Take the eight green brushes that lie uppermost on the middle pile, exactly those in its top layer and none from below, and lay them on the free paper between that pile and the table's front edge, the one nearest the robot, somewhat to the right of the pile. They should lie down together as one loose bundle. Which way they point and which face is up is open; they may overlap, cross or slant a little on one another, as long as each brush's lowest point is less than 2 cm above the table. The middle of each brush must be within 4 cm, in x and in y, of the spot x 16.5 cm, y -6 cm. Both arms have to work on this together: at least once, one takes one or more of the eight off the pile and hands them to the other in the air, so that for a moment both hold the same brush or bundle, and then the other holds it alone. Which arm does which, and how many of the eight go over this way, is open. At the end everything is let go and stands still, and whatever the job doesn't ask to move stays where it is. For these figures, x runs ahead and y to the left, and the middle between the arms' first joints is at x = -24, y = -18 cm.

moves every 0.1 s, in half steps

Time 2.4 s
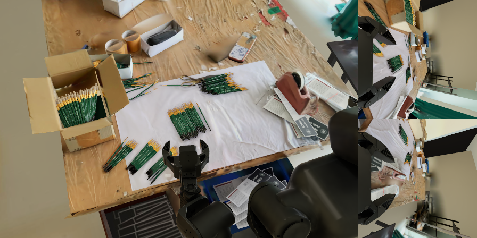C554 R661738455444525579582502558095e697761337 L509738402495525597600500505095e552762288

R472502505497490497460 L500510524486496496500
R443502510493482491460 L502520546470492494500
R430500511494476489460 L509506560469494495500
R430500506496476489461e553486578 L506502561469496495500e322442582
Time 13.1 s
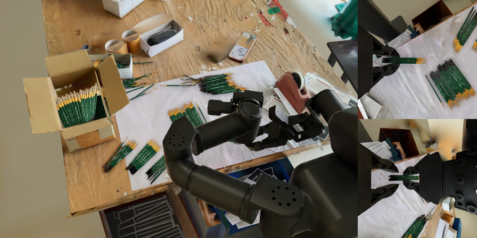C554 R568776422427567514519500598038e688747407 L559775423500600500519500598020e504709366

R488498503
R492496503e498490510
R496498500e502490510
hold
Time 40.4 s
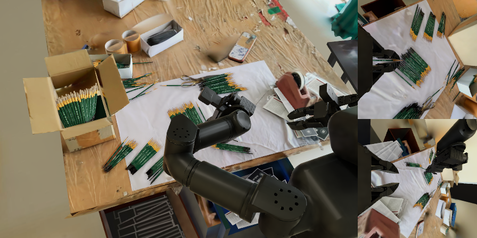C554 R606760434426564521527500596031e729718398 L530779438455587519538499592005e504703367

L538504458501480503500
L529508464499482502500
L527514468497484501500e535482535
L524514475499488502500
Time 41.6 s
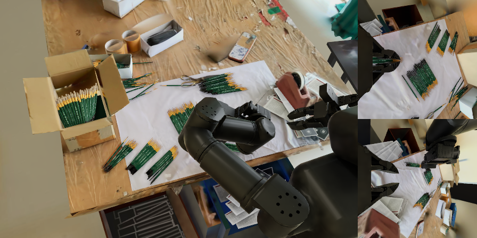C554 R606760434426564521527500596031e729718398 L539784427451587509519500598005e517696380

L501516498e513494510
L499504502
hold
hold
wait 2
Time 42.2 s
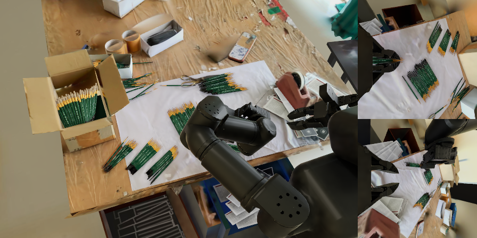C554 R606760434426564521527500596031e729718398 L539785427451587510519500598005e518695381

L500500500500500500514
L500498500500500500509
L493464497500500500506
L485432494
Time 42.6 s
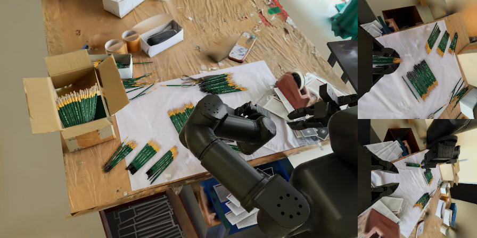C554 R606760434426564521527500596031e729718398 L538781427451587509519501598013e516692380

L474416495
L466418492
L457420488
L454424486
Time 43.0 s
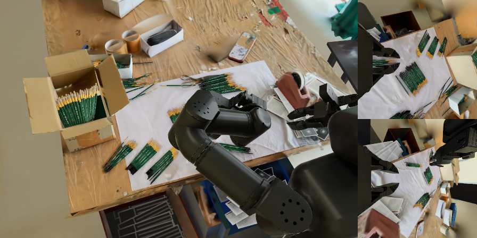C554 R606760434426564521527500596031e729718398 L531766424451587509519500598013e510681372

L473454492
L493484497e499482493
Le505492502
hold
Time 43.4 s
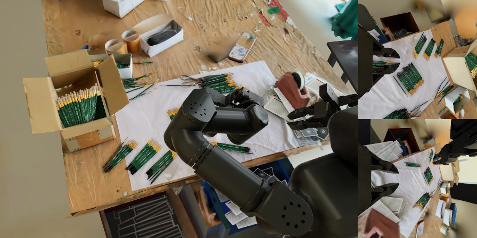C554 R606760434426564521527500596031e729718398 L528762424451587509519500598013e508677369

hold
hold
hold
hold
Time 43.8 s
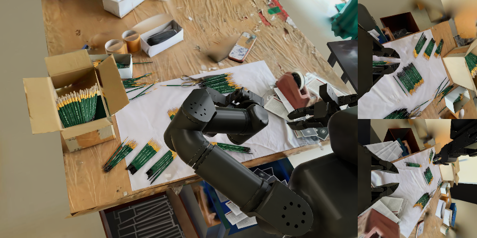C554 R606760434426564521527500596031e729718398 L528762424451587510519500598013e508677369

hold
hold
hold
hold
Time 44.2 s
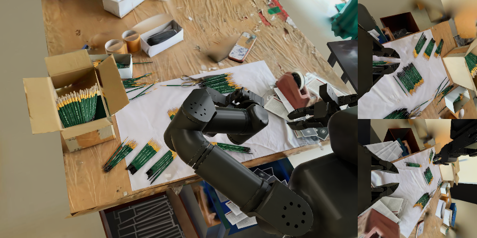C554 R606760434426564521527500596031e729718398 L528762424451587510519500598013e508677369

hold
hold
hold
hold
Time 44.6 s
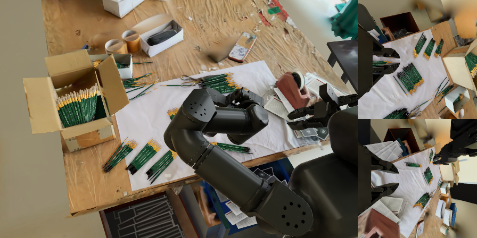C554 R606760434426564521527500596031e729718398 L528762424451587510519500598013e508677369

done
